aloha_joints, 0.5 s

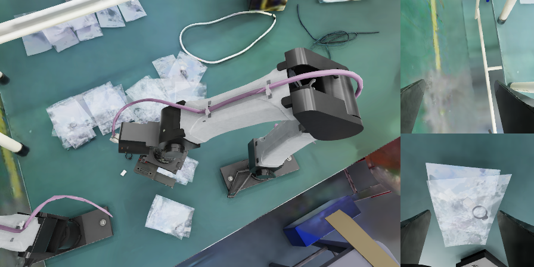R joints 70 82 44 -40 5 19, 82 -40 40, 16 18 -97, 77 -64 0, 86. L joints 60 94 106 -64 46 44, 276 534 320, 84 2 -55, 1 -100 -2, 87. Camera -113 -37 709, 36 -14 -92, -33 -94 1
[1.055, 1.636, 1.857, -1.124, 0.808, 0.763, 1.00, 1.224, 1.429, 0.774, -0.690, 0.086, 0.338, 0.99]

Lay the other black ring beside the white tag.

[1.055, 1.636, 1.857, -1.124, 0.808, 0.763, 1.00, 1.115, 1.340, 0.833, -0.809, 0.064, 0.268, 0.99]
